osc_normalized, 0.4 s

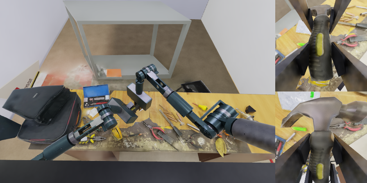R 503 -24 164, -1 0 -100, -71 -71 1, 34. L 462 16 180, 39 -38 -84, -71 -71 0, 34. Base. Camera 111 -3 889, 57 -2 -82, 1 -100 3

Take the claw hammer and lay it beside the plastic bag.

[0.013, 0.022, 0.021, 0.017, -0.008, 0.027, -0.35, 0.003, 0.022, -0.014, 0.008, 0.001, 0.001, 1.00, 0.000, 0.000, 0.000]
